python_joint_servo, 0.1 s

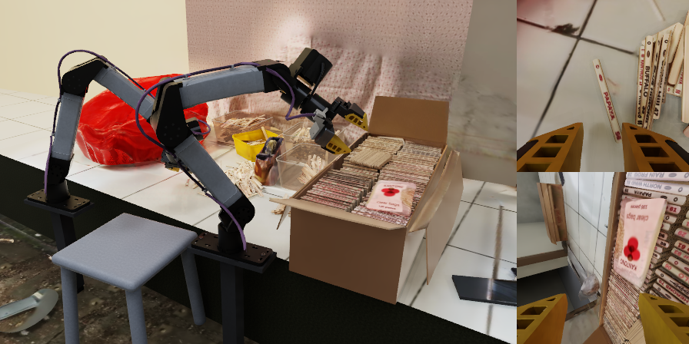R joints -43 55 63 -48 33 114, 133 -549 306, 9 -84 -54, -7 53 -84, 56. L joints -51 109 66 -32 -34 -58, 310 62 56, 57 18 -80, 22 -97 -6, 28. Camera -809 -776 614, 83 41 -38, 45 -90 0
right.servo_j([-0.758, 0.967, 1.104, -0.837, 0.580, 1.991])
right.gripper.move(0.056)
left.servo_j([-0.893, 1.901, 1.150, -0.557, -0.598, -1.017])
left.gripper.move(0.028)

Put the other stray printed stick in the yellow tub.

left.servo_j([-0.902, 1.908, 1.125, -0.465, -0.638, -1.036])
